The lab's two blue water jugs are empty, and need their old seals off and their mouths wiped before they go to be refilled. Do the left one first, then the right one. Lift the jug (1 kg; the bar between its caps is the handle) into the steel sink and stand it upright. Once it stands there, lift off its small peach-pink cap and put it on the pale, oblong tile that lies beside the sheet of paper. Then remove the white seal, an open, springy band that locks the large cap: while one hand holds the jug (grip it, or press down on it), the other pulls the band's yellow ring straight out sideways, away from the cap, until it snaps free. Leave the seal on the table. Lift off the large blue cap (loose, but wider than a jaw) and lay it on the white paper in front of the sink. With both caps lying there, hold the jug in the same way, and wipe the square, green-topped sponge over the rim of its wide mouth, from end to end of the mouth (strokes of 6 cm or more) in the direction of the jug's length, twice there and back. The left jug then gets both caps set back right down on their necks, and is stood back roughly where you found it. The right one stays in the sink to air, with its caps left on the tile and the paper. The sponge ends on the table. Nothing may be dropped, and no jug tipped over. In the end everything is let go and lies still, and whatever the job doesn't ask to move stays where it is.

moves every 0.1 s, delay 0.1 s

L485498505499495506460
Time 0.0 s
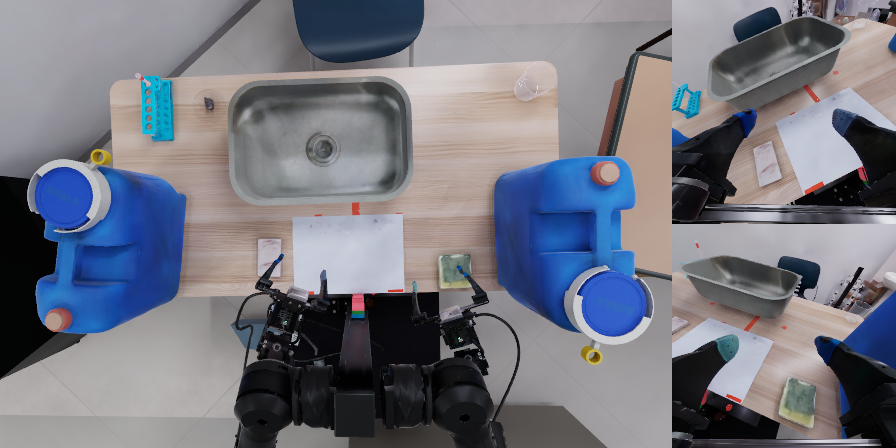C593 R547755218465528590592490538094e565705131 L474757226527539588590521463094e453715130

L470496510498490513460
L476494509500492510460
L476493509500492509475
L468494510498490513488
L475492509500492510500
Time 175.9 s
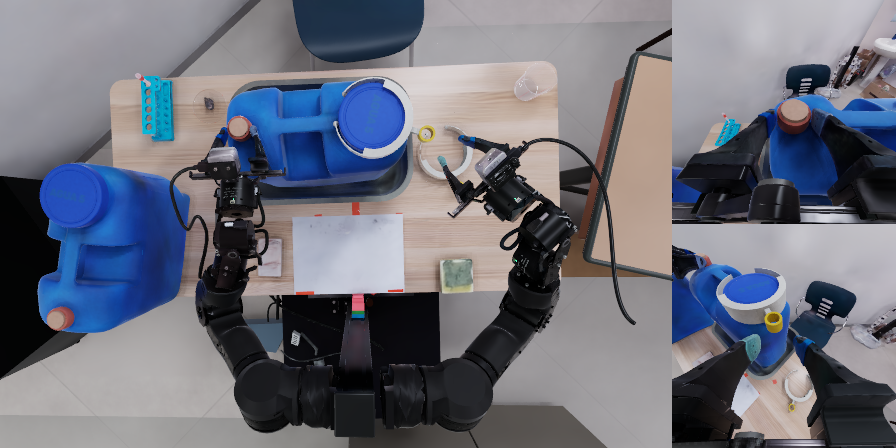C593 R542696280434539564570502571041e582712208 L451699292497527596600501503043e435720205

L500500500500500500494
L500496500500500500494
L500493500500500500504
L500487500
L500485500
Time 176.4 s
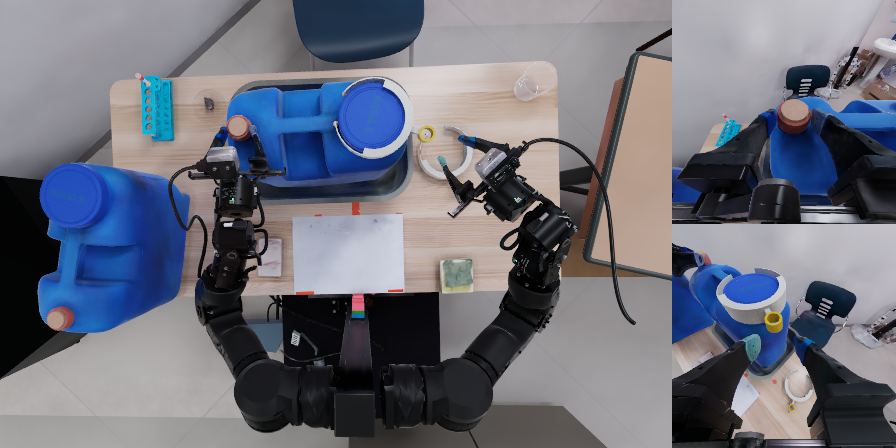C593 R542696280434539564570502571041e582712208 L451697292497527596600501503043e435719206

L499480500
L499477500
L499484500
L500493500
hold
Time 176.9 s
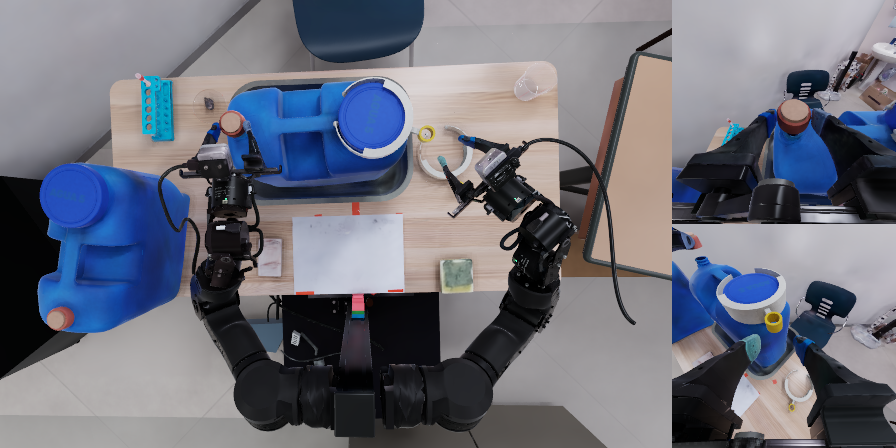C593 R542696280434539564570502571041e582712208 L450688292496526596600501503043e434715209

hold
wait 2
L492499488
L483496476501499500500
L475492469502498501500
L484494479
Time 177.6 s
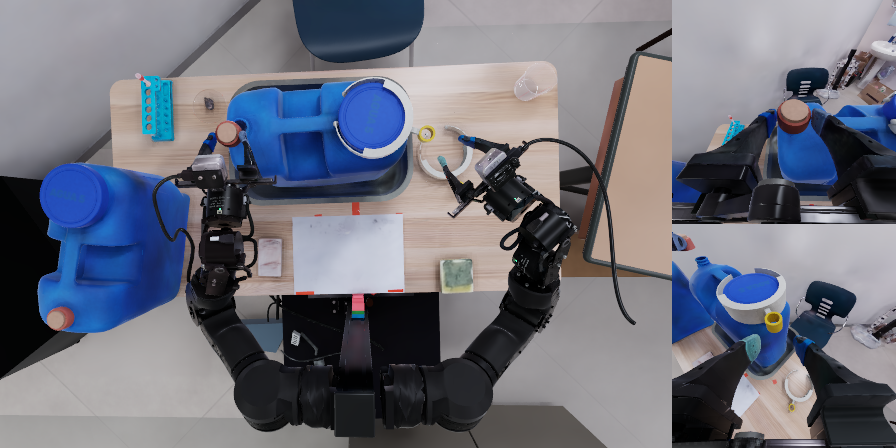C593 R542696280434539564570502571041e582712208 L447688285497527596600501503043e431716204

L487506481
L486517477
L481521473501498501500
L488513483
L492518485
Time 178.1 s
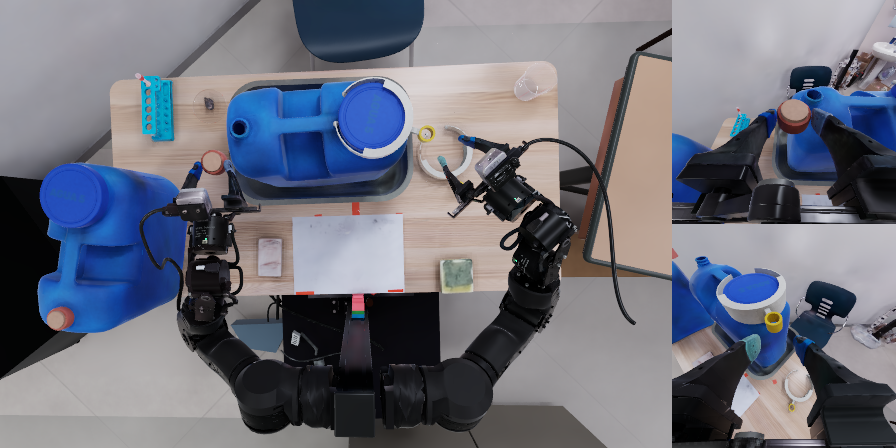C593 R542696280434539564570502571041e582712208 L441694276496526596600500504043e427721192

L492524483
L490532479
L494522486
L497523487
L497526486
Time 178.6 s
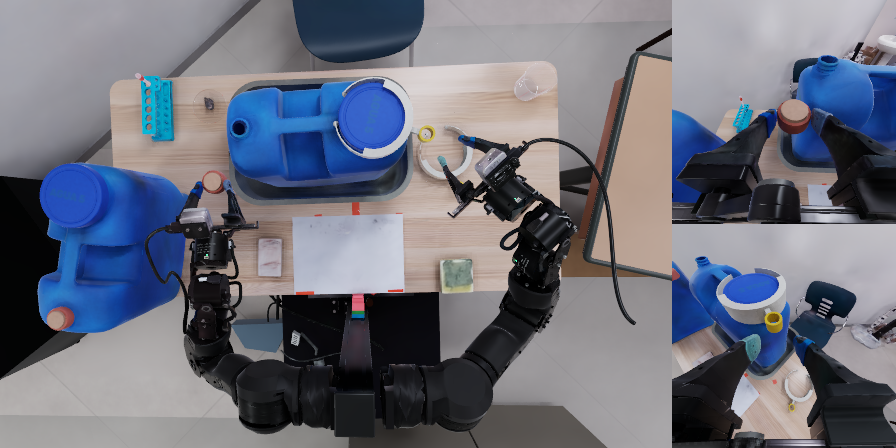C593 R542696280434539564570502571041e582712208 L437704268496525597600502504043e429727176

L497536482498500500500
L497524488e507503474
L498523488
L499526487
L500537483
